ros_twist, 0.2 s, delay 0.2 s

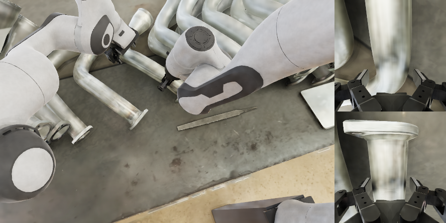R 587 -133 75, 33 14 -94, -63 77 -10, 69. L 755 -7 76, 16 -19 -97, -56 79 -24, 78. Camera 148 4 762, 41 -13 -90, -28 -96 1

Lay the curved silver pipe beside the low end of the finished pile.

right_twist: {linear: {x: -0.061, y: -0.025, z: 0.179}, angular: {x: 0.00, y: 0.00, z: 0.00}}
right_gripper: {position: 0.069}
left_twist: {linear: {x: -0.024, y: 0.037, z: 0.186}, angular: {x: -0.01, y: -0.01, z: -0.02}}
left_gripper: {position: 0.078}
